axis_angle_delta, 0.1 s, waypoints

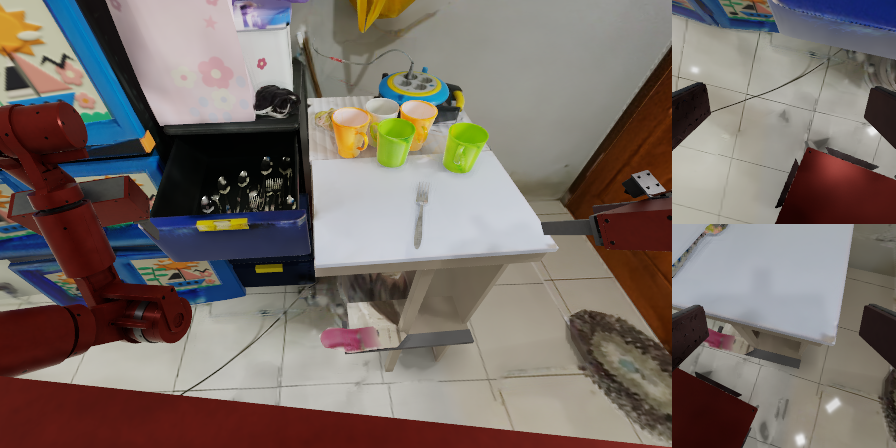R 467 -329 129, 58 27 -76, 42 -91 0, 94. L 465 455 -3, 27 10 -96, 34 -94 0, 94. Base. Head 6 49. Camera 109 7 493, 65 6 -75, 9 -100 0

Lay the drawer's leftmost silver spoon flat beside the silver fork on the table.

right position: 0.0 0.0 0.1; rotation: 0.03 -0.97 0.25 0.2
left position: 0.1 0.0 0.1; rotation: -0.38 -0.12 -0.92 0.1
base: 2.1 0.1 -0.8
head: 0.0 -0.5
